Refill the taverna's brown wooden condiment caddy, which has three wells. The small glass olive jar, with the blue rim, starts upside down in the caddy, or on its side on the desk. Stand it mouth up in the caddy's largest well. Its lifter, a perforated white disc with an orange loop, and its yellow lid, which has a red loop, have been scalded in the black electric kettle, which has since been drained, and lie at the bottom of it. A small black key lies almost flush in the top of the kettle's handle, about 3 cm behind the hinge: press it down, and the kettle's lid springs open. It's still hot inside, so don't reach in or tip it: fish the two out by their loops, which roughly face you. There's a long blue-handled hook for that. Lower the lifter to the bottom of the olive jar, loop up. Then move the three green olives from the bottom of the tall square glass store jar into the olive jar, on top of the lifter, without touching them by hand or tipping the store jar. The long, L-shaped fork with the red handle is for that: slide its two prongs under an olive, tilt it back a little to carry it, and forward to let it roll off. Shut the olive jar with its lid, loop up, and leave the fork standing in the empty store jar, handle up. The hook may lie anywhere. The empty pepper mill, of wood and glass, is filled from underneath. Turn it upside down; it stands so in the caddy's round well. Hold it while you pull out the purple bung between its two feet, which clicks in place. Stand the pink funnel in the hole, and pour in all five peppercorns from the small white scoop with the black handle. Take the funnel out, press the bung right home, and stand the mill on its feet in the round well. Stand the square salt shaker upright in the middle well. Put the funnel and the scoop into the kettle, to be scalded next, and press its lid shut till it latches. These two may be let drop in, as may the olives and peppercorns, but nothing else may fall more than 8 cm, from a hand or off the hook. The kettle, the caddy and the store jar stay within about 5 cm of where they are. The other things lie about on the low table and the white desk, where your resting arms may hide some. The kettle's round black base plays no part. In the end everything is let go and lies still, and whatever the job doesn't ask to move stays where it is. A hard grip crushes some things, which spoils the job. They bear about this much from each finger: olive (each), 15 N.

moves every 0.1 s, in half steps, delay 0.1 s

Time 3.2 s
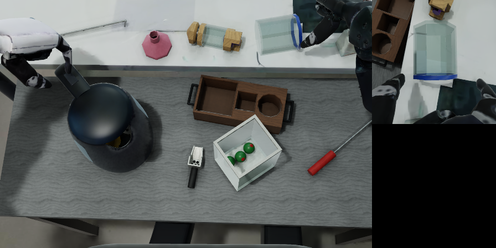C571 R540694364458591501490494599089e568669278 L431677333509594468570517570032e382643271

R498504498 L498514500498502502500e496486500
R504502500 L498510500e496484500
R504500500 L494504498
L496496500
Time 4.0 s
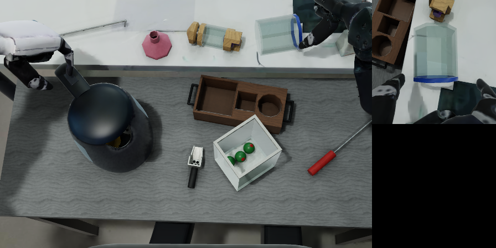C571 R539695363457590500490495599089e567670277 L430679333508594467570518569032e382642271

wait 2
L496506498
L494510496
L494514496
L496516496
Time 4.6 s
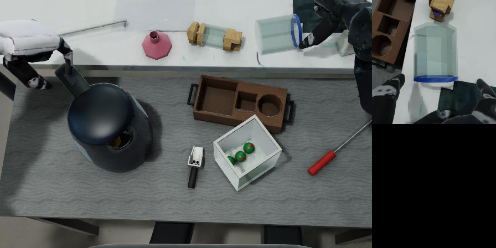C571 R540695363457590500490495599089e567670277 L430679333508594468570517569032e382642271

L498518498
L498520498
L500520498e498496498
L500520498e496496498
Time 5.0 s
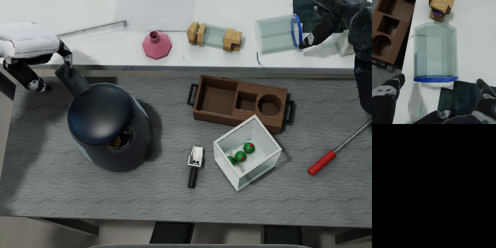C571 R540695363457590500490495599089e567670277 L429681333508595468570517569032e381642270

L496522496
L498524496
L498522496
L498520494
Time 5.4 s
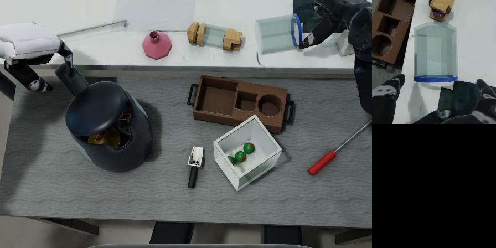C571 R540695363457590500490495599089e567670277 L430682334509595470570516569032e381641270

L498520494
L498520494
L498520494
L498520494
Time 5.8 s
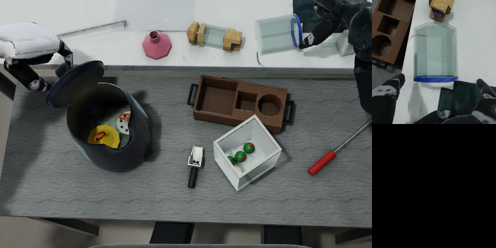C571 R540695363457590500490495599089e567670277 L430682334509595470570516570032e381641270

L498520494
L498520494
R496514500 L498506496
R492524500 L496496496
R492528500 L498488498
R494520500 L498492498
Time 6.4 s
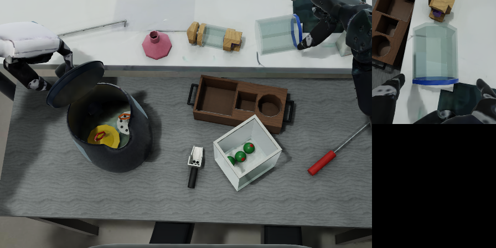C571 R539697363457590500490495599089e566671277 L430681334508595469570517569032e381641270

R496516500 L500490500
R496516500 L500488500
R498520500 L498486500
R498520500e482508497 L498484502
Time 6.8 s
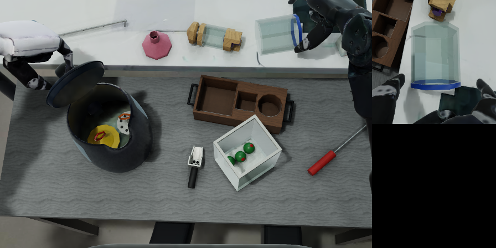C571 R538699364457590500490495599089e565672277 L430679333508594468571517568032e381640271

R498520500e482508497 L496484502
R490516498 L498486502
R492512498 L498492500e496484500
R498504500 Le496486500
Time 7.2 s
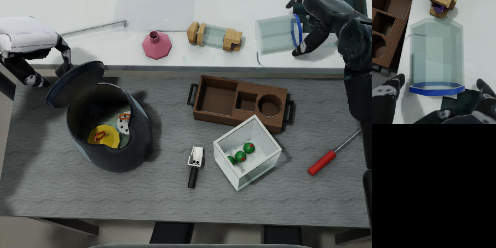C571 R537702363457590500489495599089e563673276 L430677334507594468571518568032e381639271

R502502502 L496500500
hold
hold
hold
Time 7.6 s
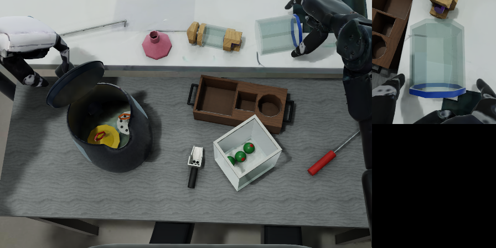C571 R537703363457590500489495599089e563673276 L429677334507594468571518568032e381637271

hold
hold
R500500500500500498460
R500500500500500500460
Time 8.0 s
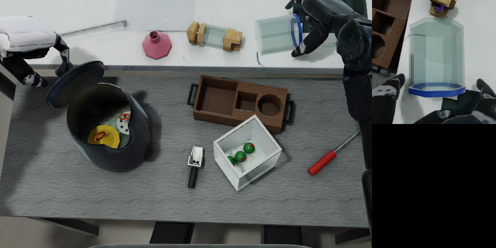C571 R537703363457590500490495599079e563673276 L429677334507594467570518569032e381637271

R500498500500500500460
R500498500500500500460
R500498500500500500460
R500500500500500500460
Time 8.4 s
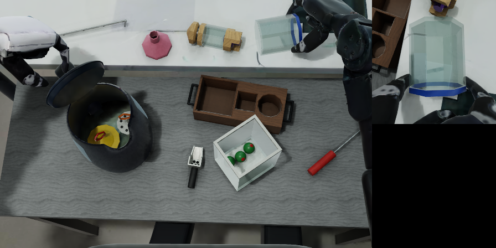C571 R537703363457590500490495599065e563673276 L429677334507594467570518569031e381637271

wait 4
R498468500 L491502512502490500511
R498440500 L481502525504482498511
R496430504504498498490 L477504523502482496506
R486420507515494485490 L469508529502476494500
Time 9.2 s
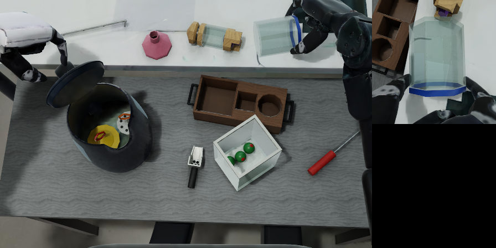C571 R536700362457590497489498599065e562672277 L428676337511595470566516573036e381637271

R476420501521490473490 L462512540504468494500
R460428496522486467490e474498505 L456520544504462494500
R454440494522486467490e466502504 L456528542504462492500
R442452491523484469490 L456540540504464492500
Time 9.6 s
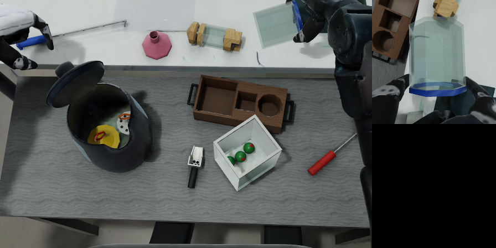C571 R535688362476597505484491598065e561671278 L421678345521595476549511587036e380639270

R437458487522482467490 L458548538504464490500
R439464481520482467490 L462554538502464490500
R443468479518484467490 L464560538502464490500
R459478486513490481490e466510496 L479542521500478494500
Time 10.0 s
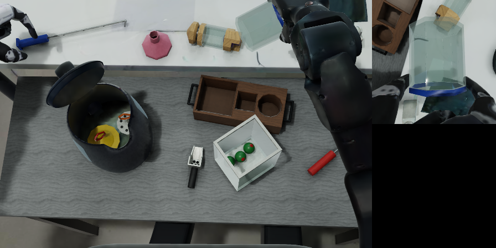C571 R526683359499599516471484594065e557672278 L412685353532594487525505597036e380644268

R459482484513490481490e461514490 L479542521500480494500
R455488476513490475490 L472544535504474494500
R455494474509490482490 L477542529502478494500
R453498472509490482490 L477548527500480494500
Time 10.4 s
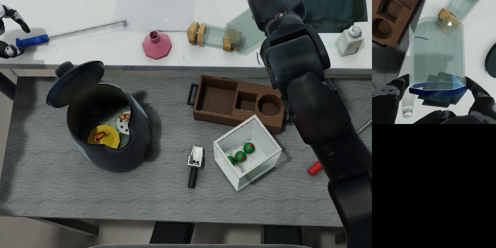C571 R520681356514596525464482591065e552674276 L406692359538593495509502600036e383648270

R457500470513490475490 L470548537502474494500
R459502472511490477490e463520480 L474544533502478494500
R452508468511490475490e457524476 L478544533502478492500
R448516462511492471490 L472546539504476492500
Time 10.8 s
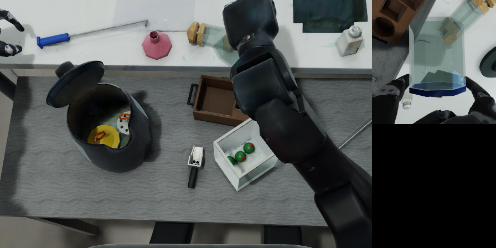C571 R514681351530590533456482588065e548677274 L400700365541591502492501600036e388653273

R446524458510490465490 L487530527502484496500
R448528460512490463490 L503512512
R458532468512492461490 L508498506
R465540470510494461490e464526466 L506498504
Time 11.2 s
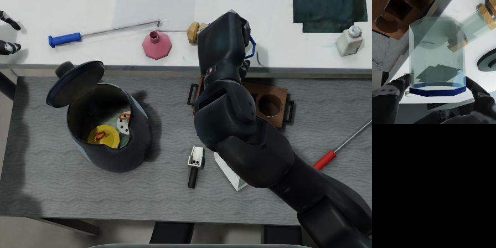C571 R507684345549576542449486585065e542681270 L397705369543590507483500599036e392655276

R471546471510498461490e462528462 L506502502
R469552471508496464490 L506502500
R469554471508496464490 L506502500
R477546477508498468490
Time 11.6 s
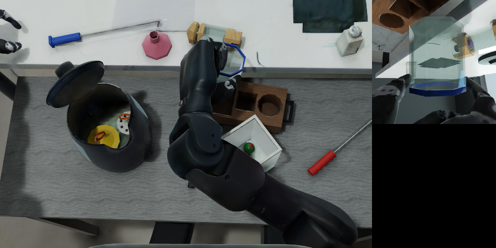C571 R502692341567556549445494583065e537684264 L397704370543590507484500599036e392655276

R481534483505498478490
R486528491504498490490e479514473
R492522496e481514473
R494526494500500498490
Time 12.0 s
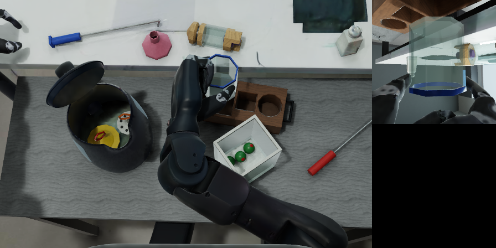C571 R500698338573544552443498582065e534687261 L397704370543590507484500599036e393655276

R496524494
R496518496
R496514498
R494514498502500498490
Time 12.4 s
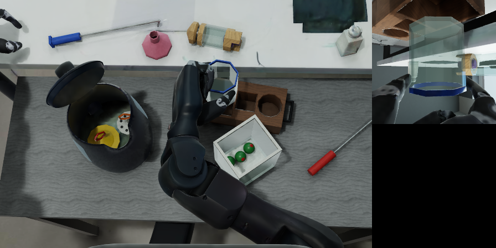C571 R500702338574544551444499583065e532688258 L397704370543590507484500599036e393655276

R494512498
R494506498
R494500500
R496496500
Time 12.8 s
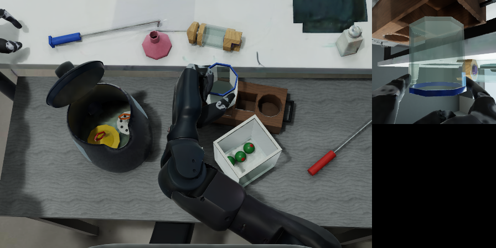C571 R500705337575543551444499583065e531688258 L397704370543590507484500599036e393655276

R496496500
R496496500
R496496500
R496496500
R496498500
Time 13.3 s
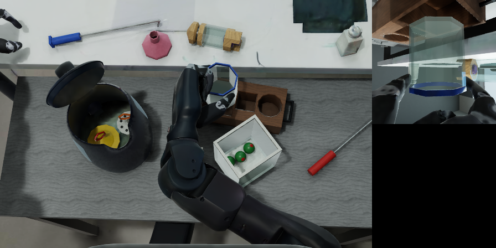C571 R500705337575543551444499583065e531688258 L397704370543590507484500599036e393655276

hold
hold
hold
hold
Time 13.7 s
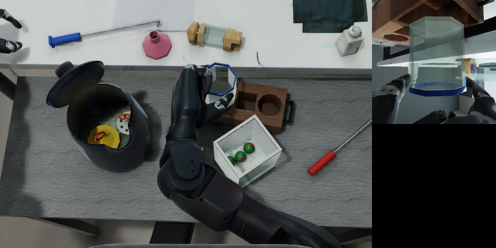C571 R499704337574543551444499583065e531688258 L397704370543590507484500599036e393655276

R498502500502500500490
R498506498504498502490
R498510498
R502512498
R504512500
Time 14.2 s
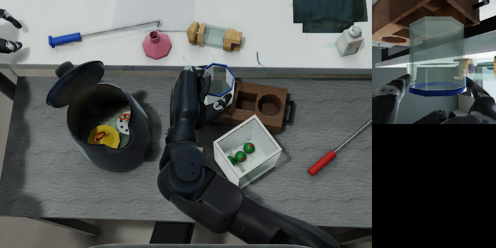C571 R498705337573543553443496582065e531689257 L397704370543590507484500599036e393655276

R502510500
R502510498
R500510498
R500514500
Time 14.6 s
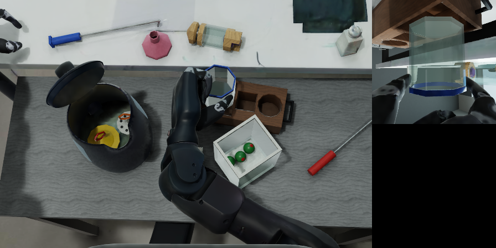C571 R499707337573543553443497582065e531689256 L397704370543590507484500599036e393655276

R500516500
R500516500
R500516498
R500514498
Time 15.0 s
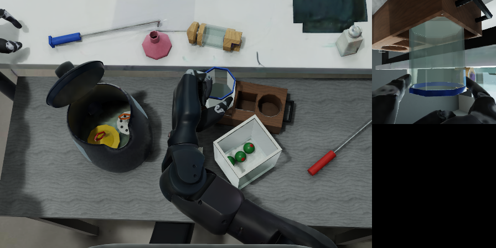C571 R499709337573543553443496582065e530689256 L397704370543590507484500599036e393655276

R500516498
R500516500
R500514500
R500514498
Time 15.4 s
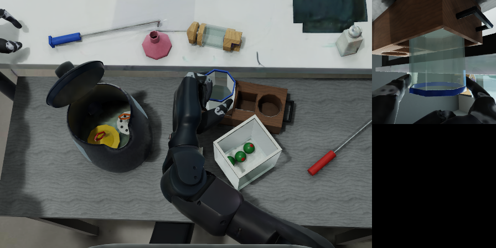C571 R499712337573542553443496582065e530689255 L397704370543590507484500599036e393655276

R500516498
R500516498
R500516500
R500516500
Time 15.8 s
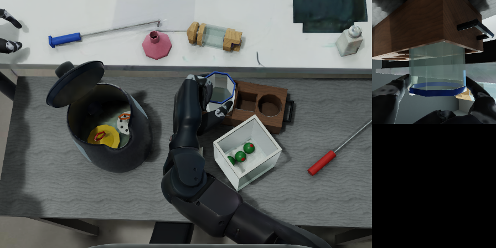C571 R499715337573542553443496582065e529689255 L397704370543590507484500599036e393655276

R500514498
R500516498
R500516500
R500516500
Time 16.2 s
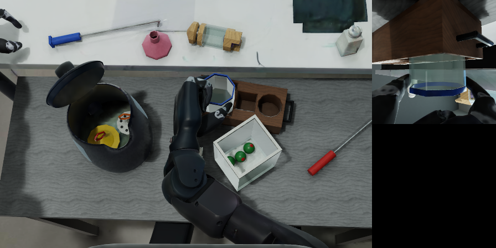C571 R499717337573542553443496582065e528689254 L397704370543590507484500599036e393655276

R500510498
R500508498
R502508498
R502508498
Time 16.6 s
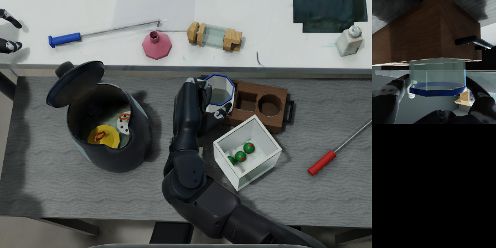C571 R499717337573541554443495582065e527689254 L397704370543590507484500599036e393655276

R502508498
R502508498
R502508498
R502508498
R502508498498502500529 L530500501500502500500
R502508498498500500529 L560500501
R500506498498500500520 L562500501502506498500
R502500500500500500505 L564504499500506498500
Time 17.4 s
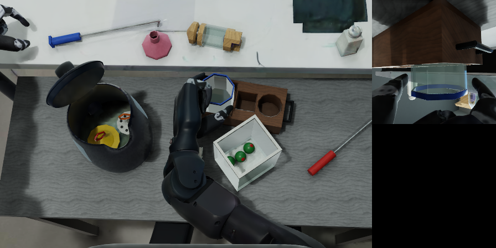C571 R499719337573542553443496582081e527689254 L404704370543590508484499599036e393656276

L566504499
L558504499500504500500
R492472492 L538502500
R481444485 L508504500
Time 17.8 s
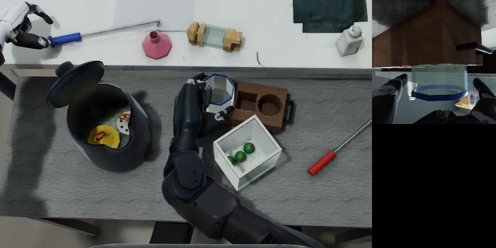C571 R498718337574543553443497582083e527689254 L415703371545589507487499599036e395658276

R480444491 L498504498
R502442494498500508500 L496502498
R524434495491504512500 L494502498
R528428497493504514500 L494504498
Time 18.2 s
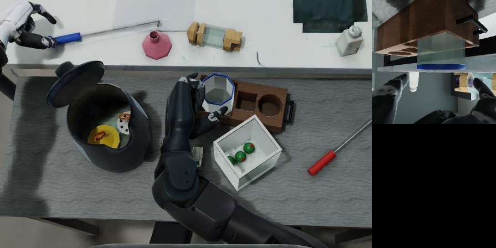C571 R496709334573546551443499582083e529690254 L416704371545589507487499599036e395659276

R544434500491504516500 L496504498
R554438497489502521500
R566434499489504521500e538506504
R548454502495502512500e520504499
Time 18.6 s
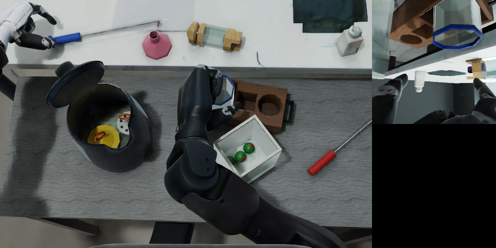C571 R503698332567559545444501583083e536690256 L416704371544589506487499599036e395659276

R550474490495500516500
R559490473489494523500
R581486470491496522500
R589496468493496520500
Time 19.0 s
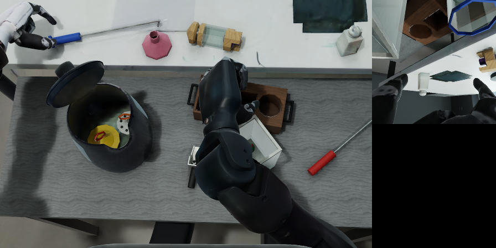C571 R511693329557571542441499581083e543692255 L416704371544589506487499599036e395659276

R584506464493494520500 Le506510498
R586512460493494520500 Le506510498
R565508473497498512500e591500484 L506500498
R561516473496498510500e597494481 L508502498
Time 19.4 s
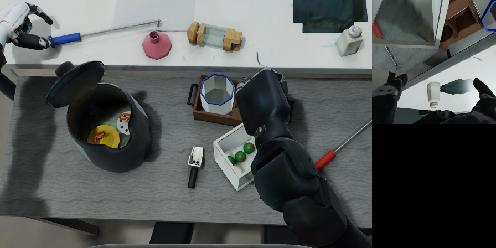C571 R524694323542581540438494578083e557695249 L414704371543590507486499599036e395660276

R563524467493494514500 L502500500
R576528462491496518500
R563522473494500510500
R555534471490502508500e576488464
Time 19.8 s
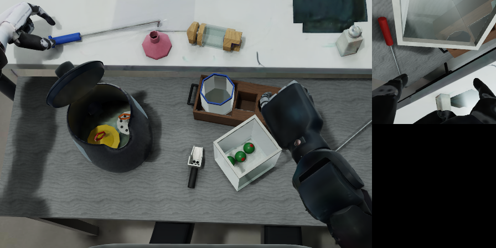C571 R533698317531587538434491575083e572695243 L415704370544590507487499599036e396660276

R544546466485500515500e576486460
R558554463483502515500
R551540474488504509500
R545550476484506507500
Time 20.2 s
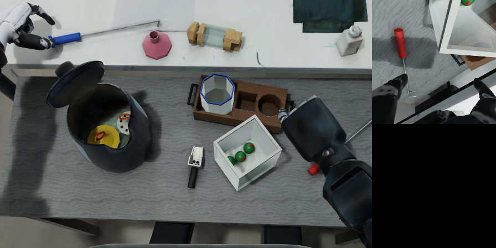C571 R538704312520593532434489574083e583693237 L415704371544590507487499599036e396660276

R533562474480506509500
R535566474480508509500
R529556477482506507500e527492473
R525546479486504507500e525492481
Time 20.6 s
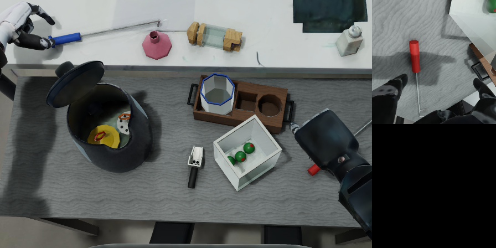C571 R544715307514597520437493577083e587693230 L415704371544590507487499599036e396660276

R523536485488504505500
R519532487490504502500 Le506510498
R516526491492504502500 Le506512498
R512522491494502502500
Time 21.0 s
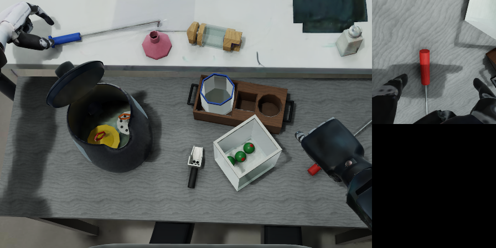C571 R547721304510599512438497579083e590692227 L415704371543590507486499599036e396660276

R510518494494502502500
R510516494494502502500
R510516496
R512516495496502500500
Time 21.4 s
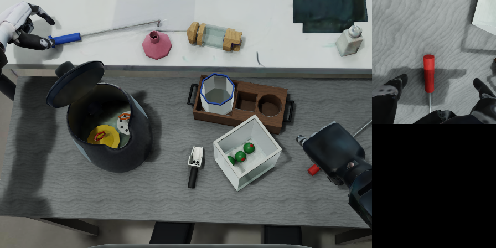C571 R548724303508599509439498579083e591692226 L415704371544590507486499599036e396661276

R510512496e514492501
R508506498e512492503
R508502502
R506500504
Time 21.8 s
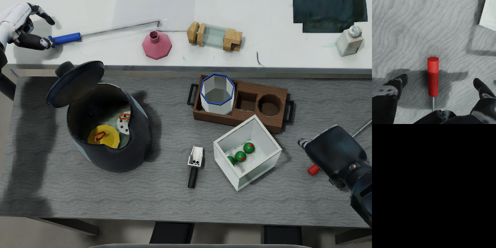C571 R549726302508599507439499579083e592692225 L415704371544590507486499599036e397661276

R504500504
R504498504
R502498504
hold
hold
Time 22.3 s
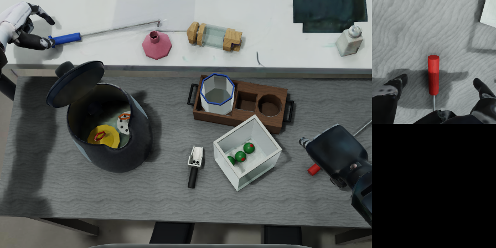C571 R549726302508599507440499580083e592692225 L415704371544590507486499599036e397661276

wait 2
L502512500
L504522500
L506528500
L502518502
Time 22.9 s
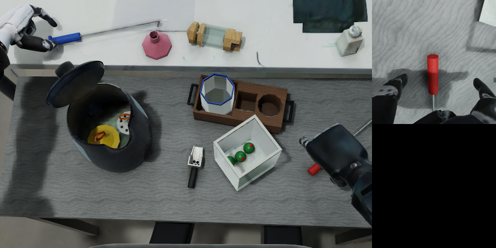C571 R549726303508599507440499580083e592692226 L416706370544590506487500599037e397662276

L502514502
L500512502
L502514502
L502516502
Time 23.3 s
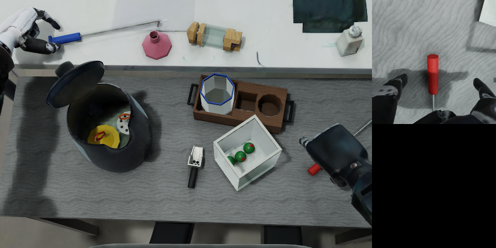C571 R549726303508599507440499580083e592692226 L416709371544589506487500599037e399663276

L502516502
L502512502
L500506500
hold
